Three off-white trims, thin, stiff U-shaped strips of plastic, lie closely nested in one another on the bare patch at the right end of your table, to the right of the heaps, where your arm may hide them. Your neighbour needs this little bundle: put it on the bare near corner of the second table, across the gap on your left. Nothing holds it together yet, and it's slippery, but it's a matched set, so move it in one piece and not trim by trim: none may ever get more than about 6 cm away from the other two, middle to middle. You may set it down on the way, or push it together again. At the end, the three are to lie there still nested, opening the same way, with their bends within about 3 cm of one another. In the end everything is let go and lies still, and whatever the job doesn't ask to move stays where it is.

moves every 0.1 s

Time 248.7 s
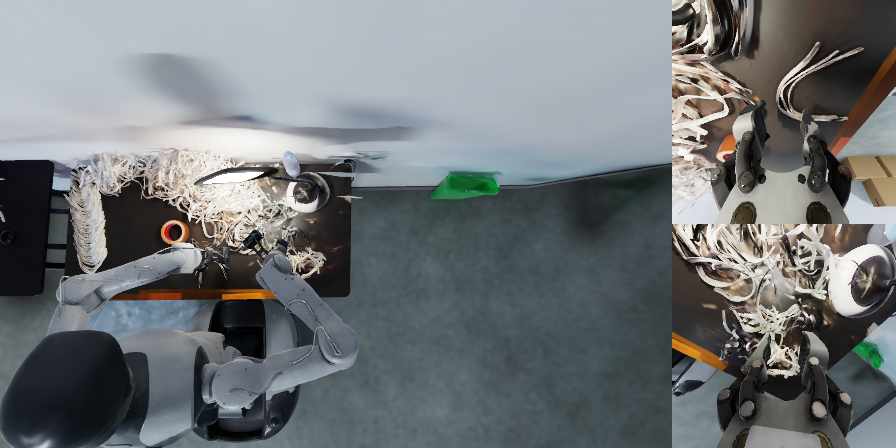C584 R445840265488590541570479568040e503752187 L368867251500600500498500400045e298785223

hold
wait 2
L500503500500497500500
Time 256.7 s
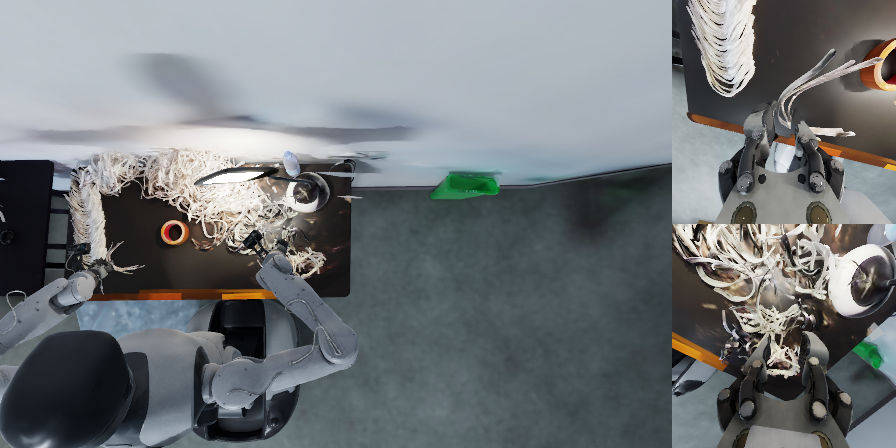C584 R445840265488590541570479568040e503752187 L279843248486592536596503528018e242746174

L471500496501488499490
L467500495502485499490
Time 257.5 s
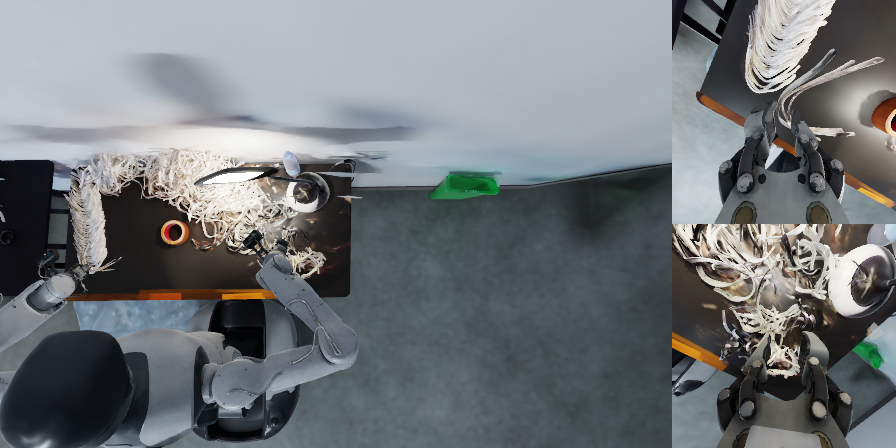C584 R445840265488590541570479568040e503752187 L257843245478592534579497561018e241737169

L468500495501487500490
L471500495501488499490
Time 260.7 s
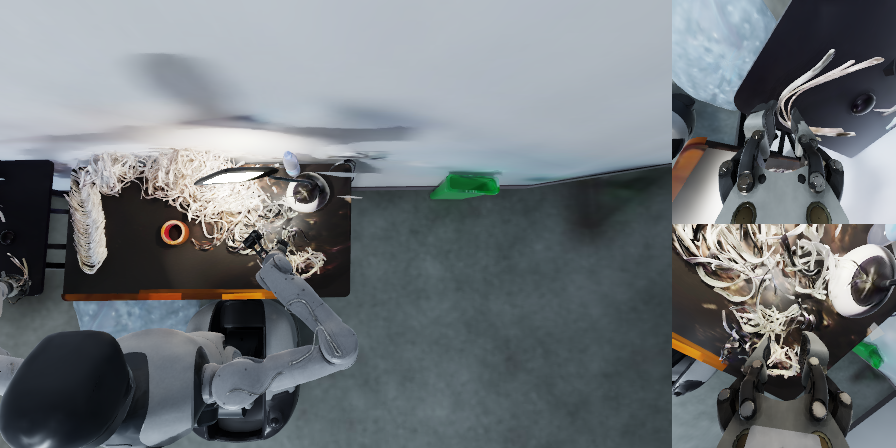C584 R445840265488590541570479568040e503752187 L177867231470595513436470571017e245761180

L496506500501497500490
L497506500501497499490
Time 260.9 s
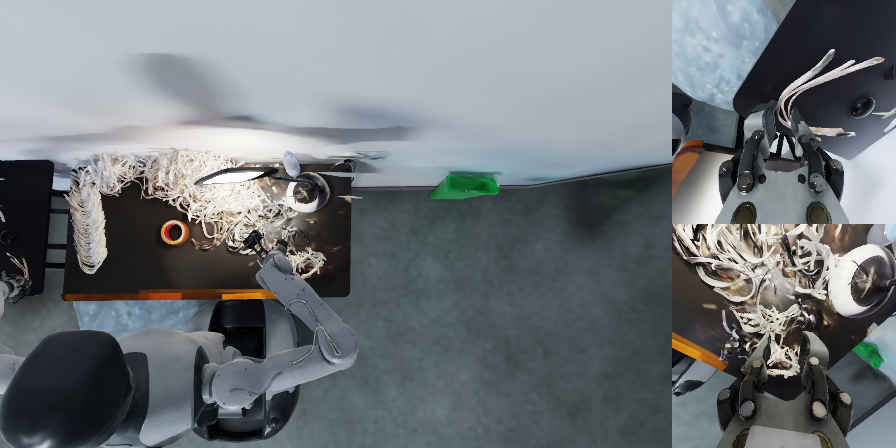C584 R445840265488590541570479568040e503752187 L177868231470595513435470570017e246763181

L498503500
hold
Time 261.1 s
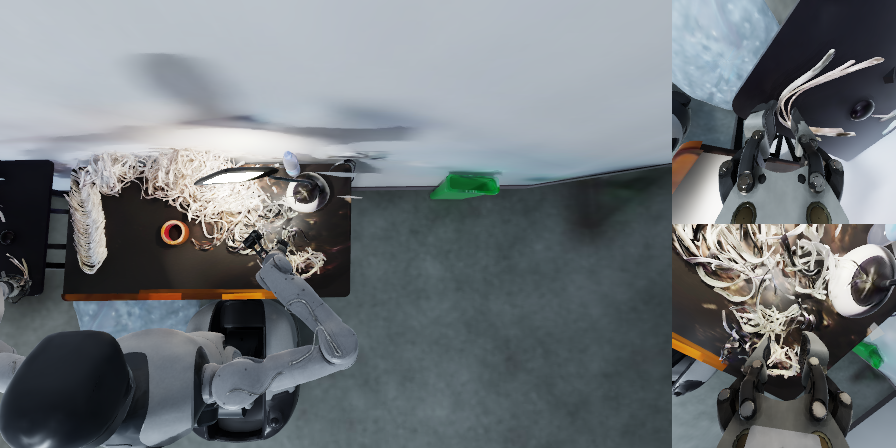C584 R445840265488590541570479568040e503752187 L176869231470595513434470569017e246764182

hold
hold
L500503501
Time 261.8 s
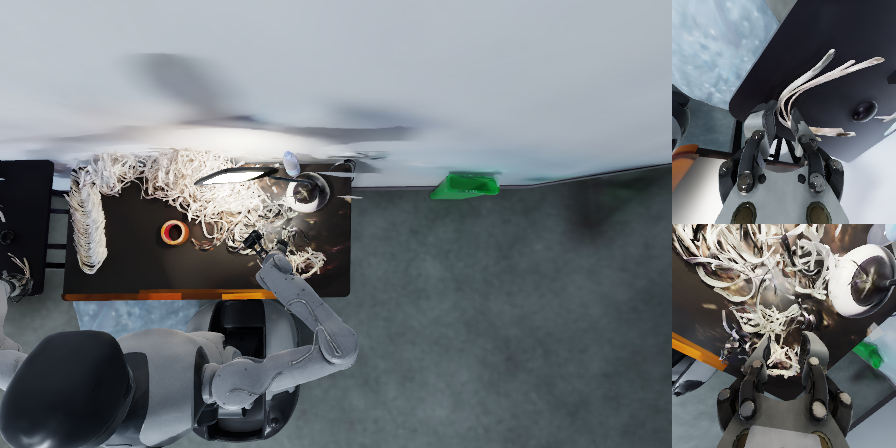C584 R445840265488590541570479568040e503752187 L176871231471595513434470569017e248767184

L500506499
L500505500
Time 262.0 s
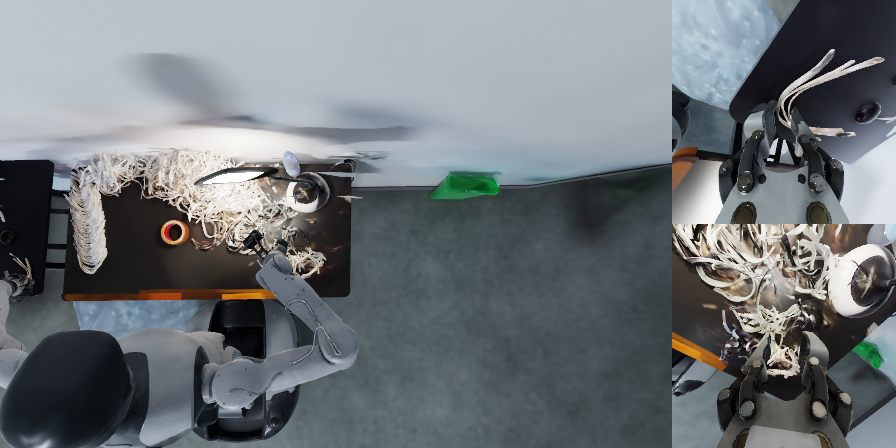C584 R445840265488590541570479568040e503752187 L176872231471595513434470569017e248768185

L499504500
L499505500
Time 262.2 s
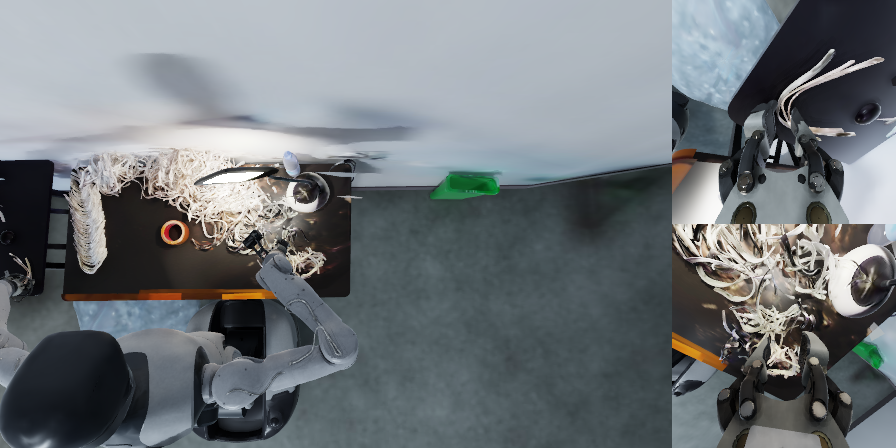C584 R445840265488590541570479568040e503752187 L176873231470595513434470569017e249769185

L500506499
L500500500
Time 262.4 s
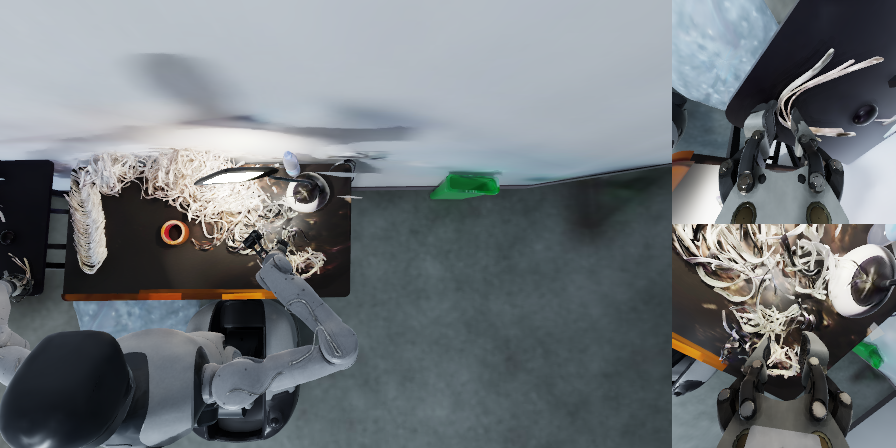C584 R445840265488590541570479568040e503752187 L175873231470594514434469568017e250770186

L500500500500500500490
hold
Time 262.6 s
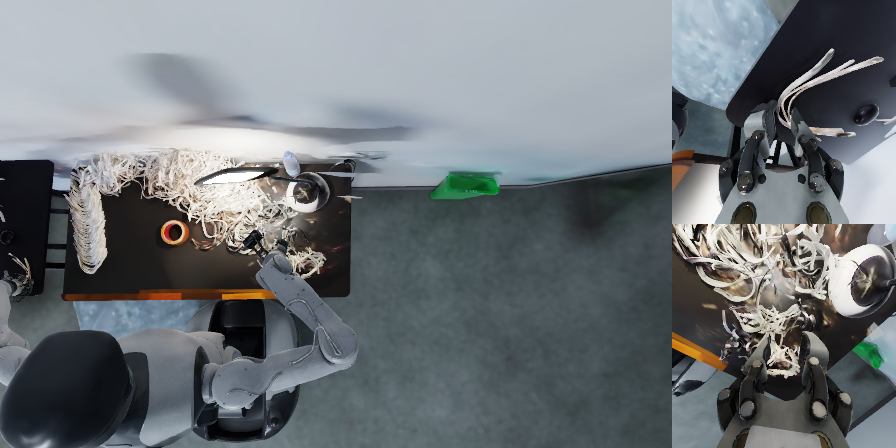C584 R445840265488590541570479568040e503752187 L175873231470595513434470568017e250770186

hold
hold
L500501499500500500514
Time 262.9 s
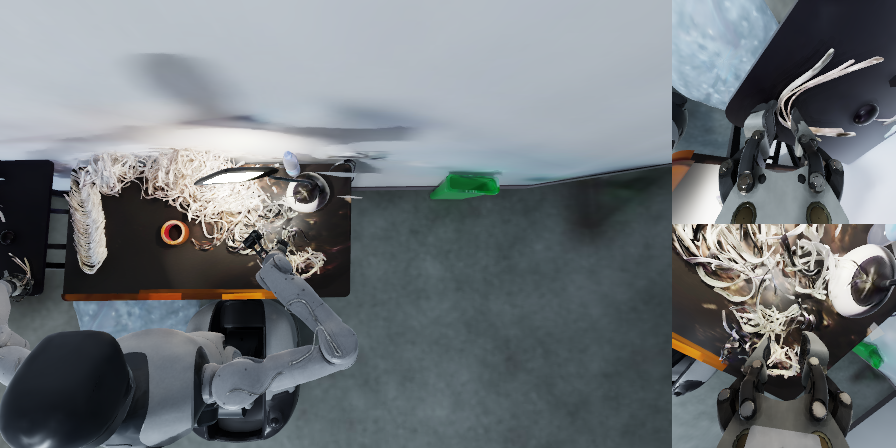C584 R445840265488590541570479568040e503752187 L175873232470595513434469568018e250770186

hold
hold
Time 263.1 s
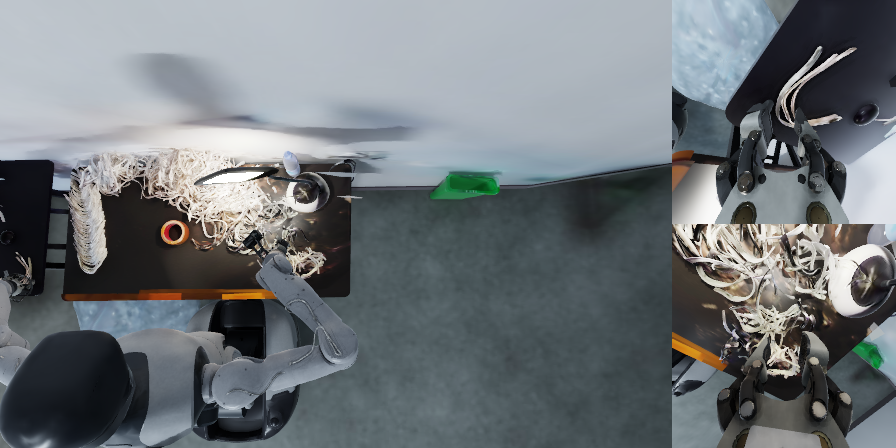C584 R445840265488590541570479568040e503752187 L175873231470595513434469568028e250770186

L500500500500500500492
L500500500500500500490
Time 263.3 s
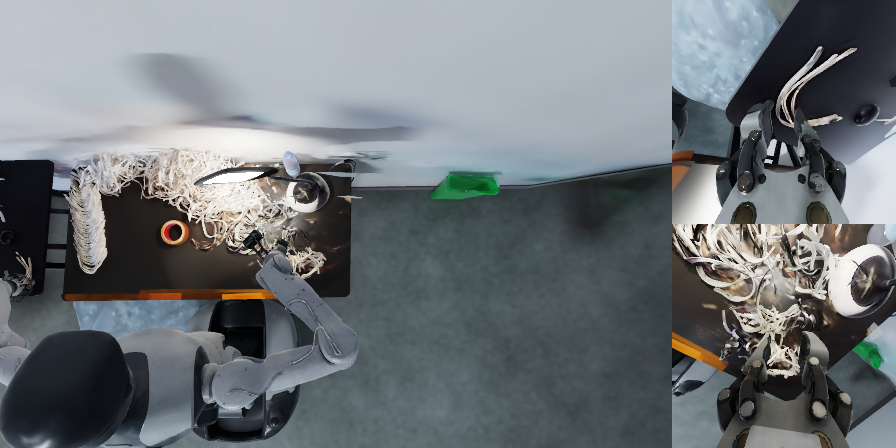C584 R445840265488590541570479568040e503752187 L175873231470595513434469568024e250770186

L500500500500500500493
hold
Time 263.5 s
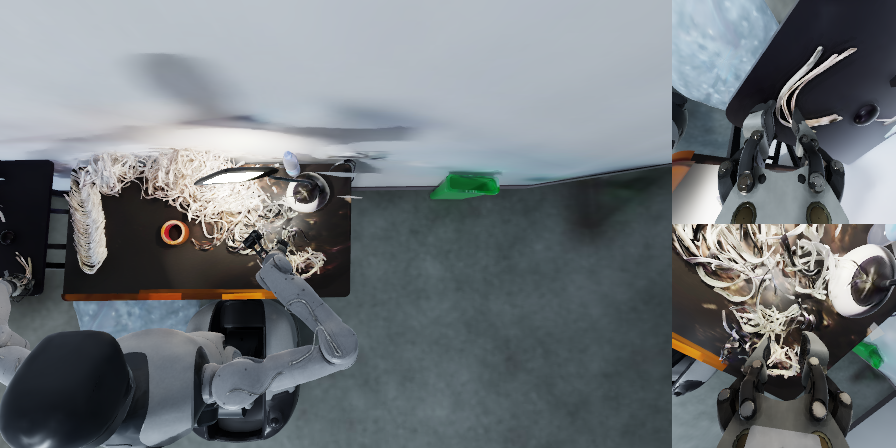C584 R445840265488590541570479568040e503752187 L175873231470595513434469568020e250770186

hold
hold
hold
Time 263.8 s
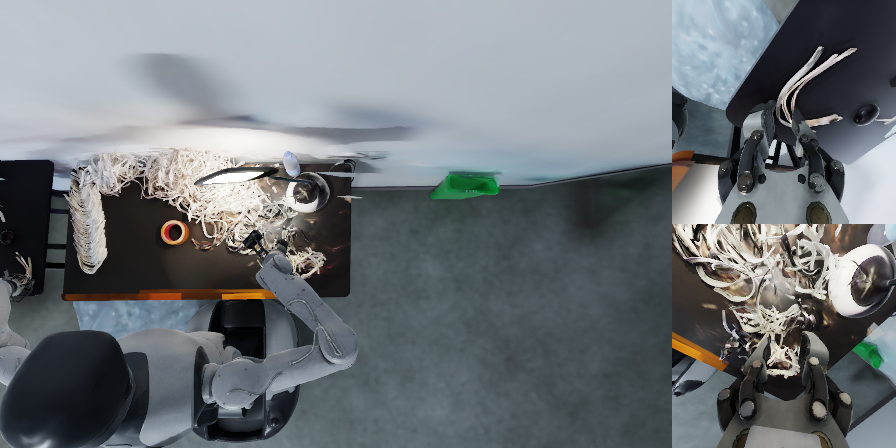C584 R445840265488590541570479568040e503752187 L175873231470595513434469568020e250770186

L500500500500500500520
L500500500500500500520
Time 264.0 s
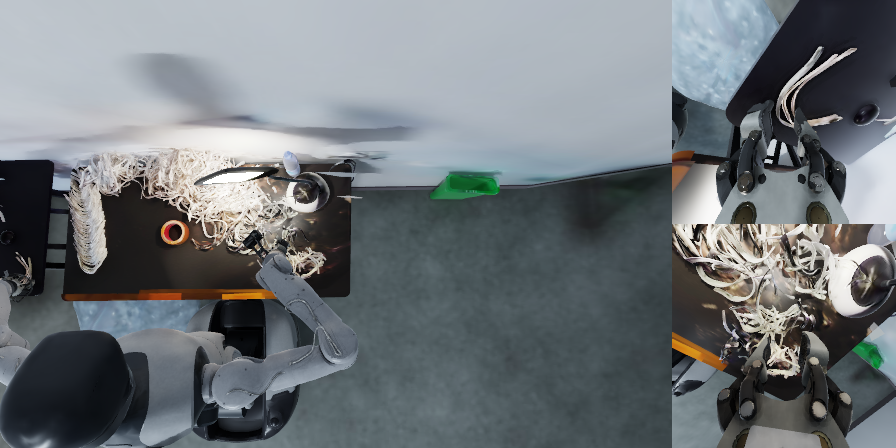C584 R445840265488590541570479568040e503752187 L175873231470595513434469568032e250770186

L500500500500500500513
hold
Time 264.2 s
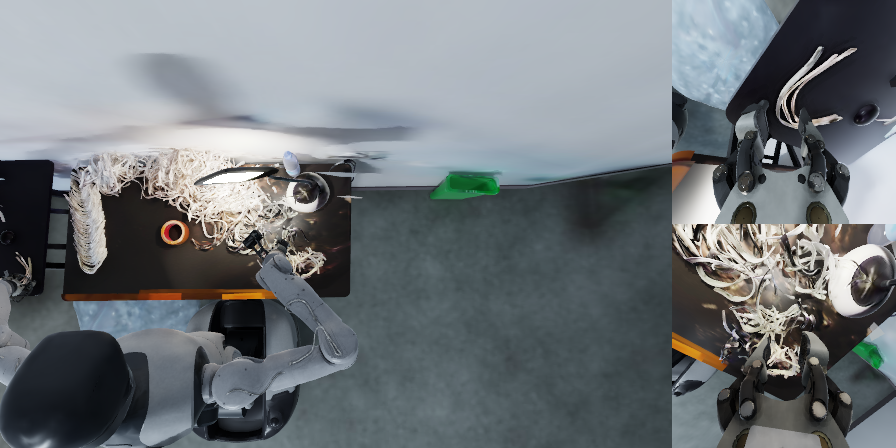C584 R445840265488590541570479568040e503752187 L175873231470595513434469568039e250770186

hold
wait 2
L501489500
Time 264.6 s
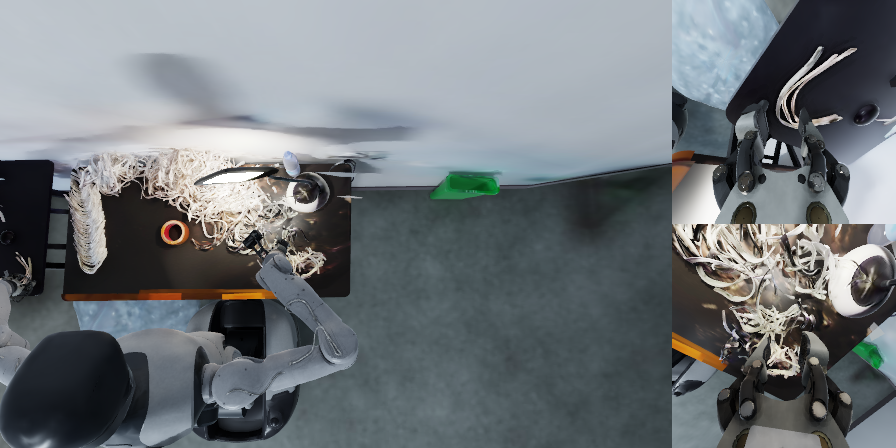C584 R445840265488590541570479568040e503752187 L176872231470595513434470568039e249769185

L501479499
L503464497
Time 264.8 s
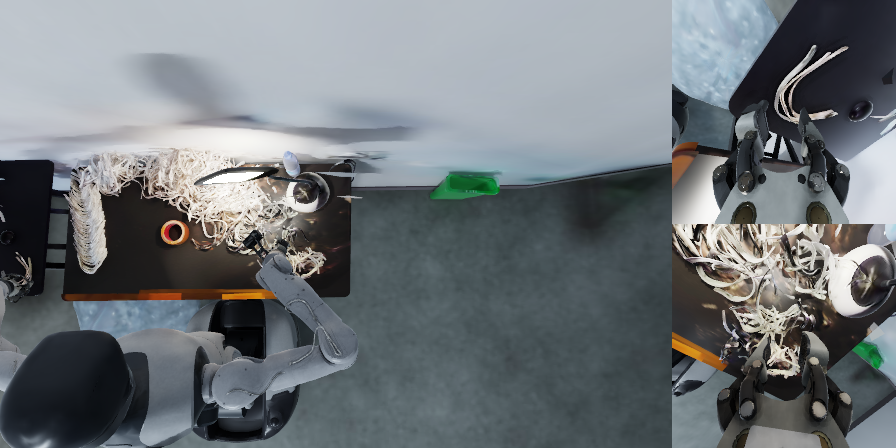C584 R445840265488590541570479568040e503752187 L176867231470595513433469568039e246763181

L509456496
L513453495
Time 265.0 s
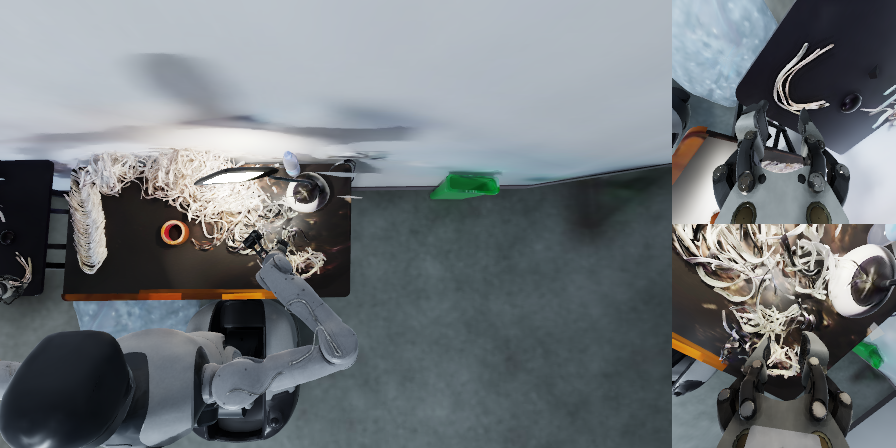C584 R445840265488590541570479568040e503752187 L178858230470595514433469568039e243753176

L515454493
L509473495
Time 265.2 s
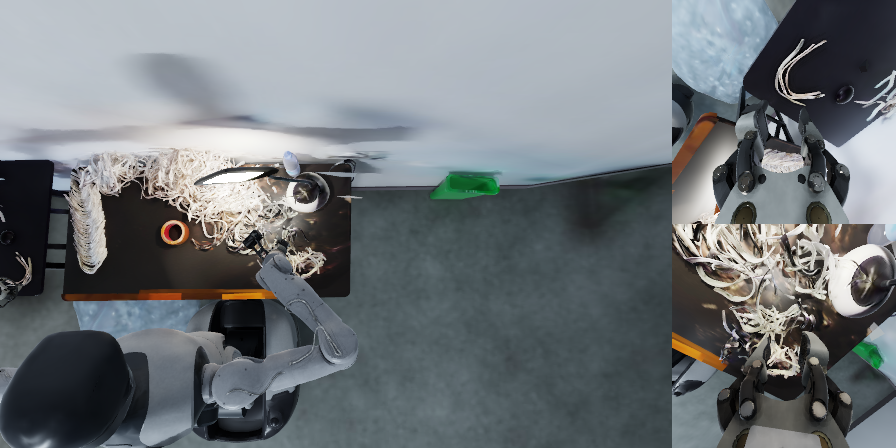C584 R445840265488590541570479568040e503752187 L180850229470594514433469568039e241745172

L502491498
hold
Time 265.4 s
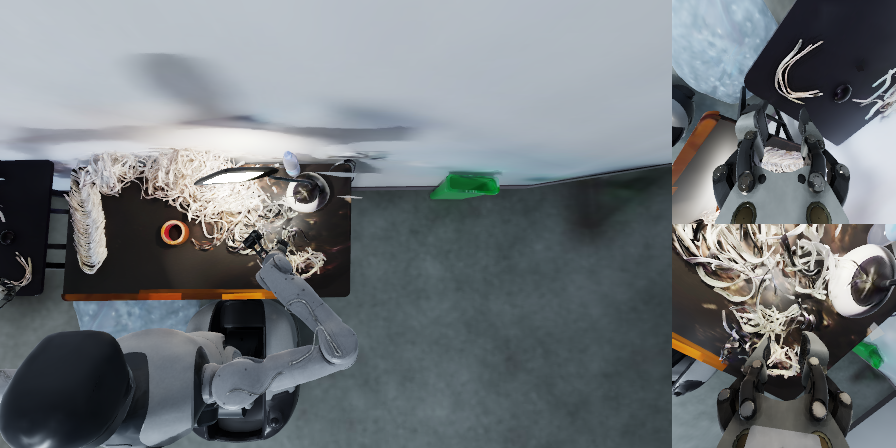C584 R445840265488590541570479568040e503752187 L181849229470594514433469568039e241743171

hold
hold
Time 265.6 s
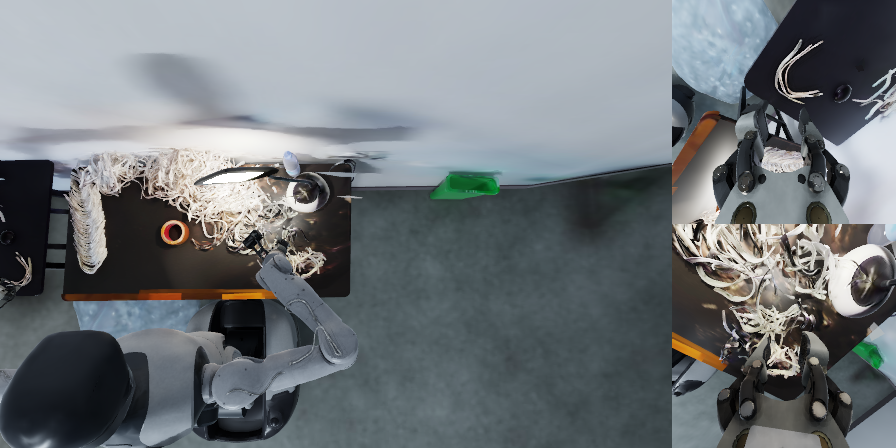C584 R445840265488590541570479568040e503752187 L181849229470594514433469568039e241743171

hold
hold
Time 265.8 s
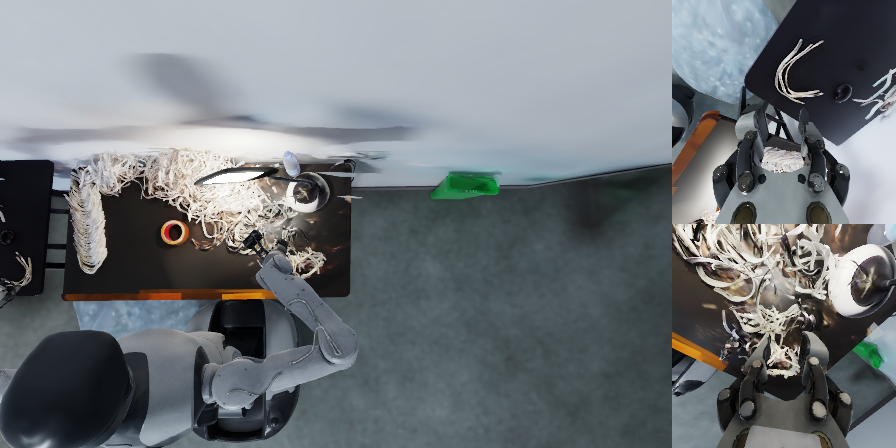C584 R445840265488590541570479568040e503752187 L181849229470594514433469568039e241743171

hold
hold
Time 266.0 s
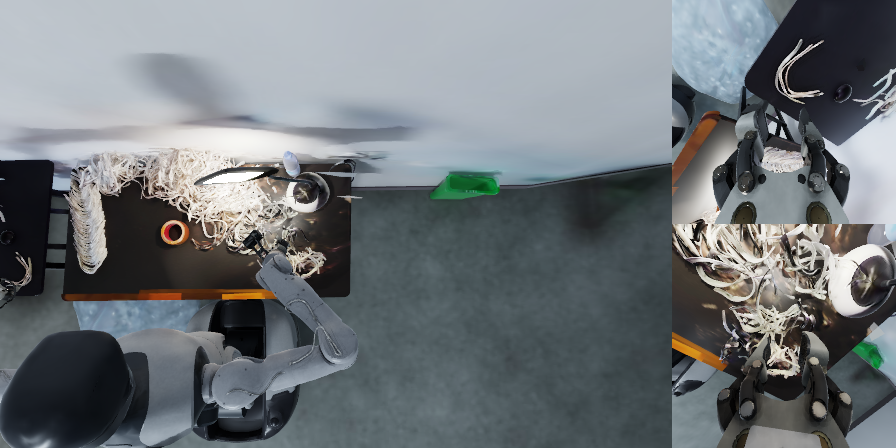C584 R445840265488590541570479568040e503752187 L181849229470594514434469568039e241743171

hold
hold
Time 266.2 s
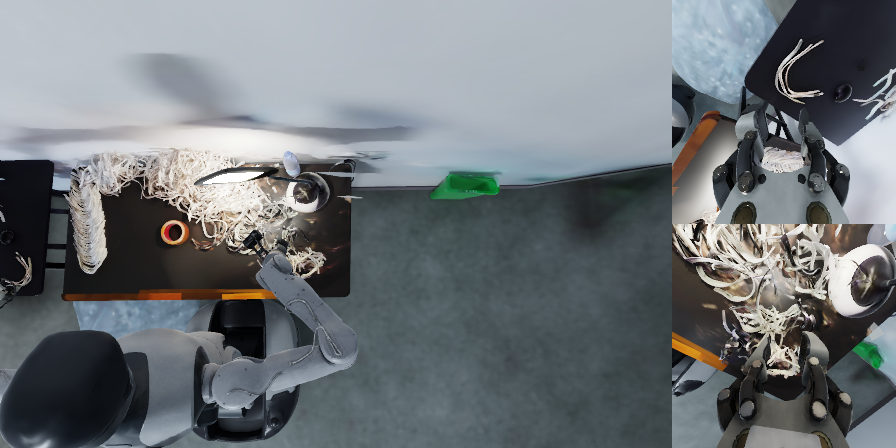C584 R445840265488590541570479568040e503752187 L181849229470594514434469568039e241743171

hold
hold
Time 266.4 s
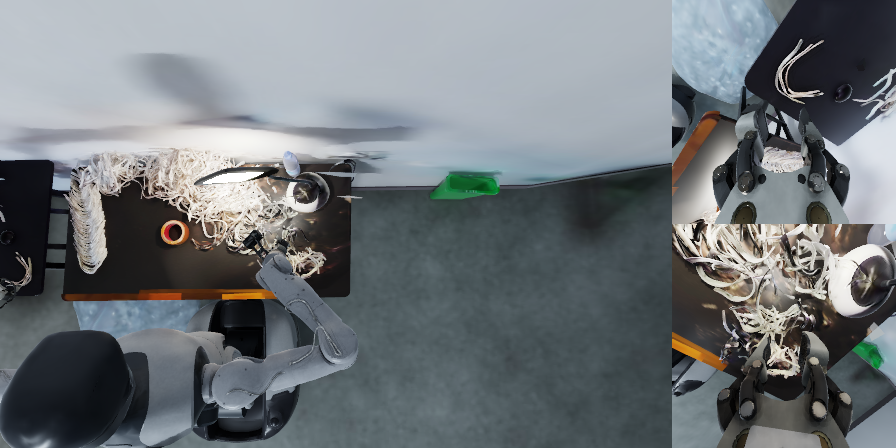C584 R445840265488590541570479568040e503752187 L181849229470595514434469568039e241743171

done
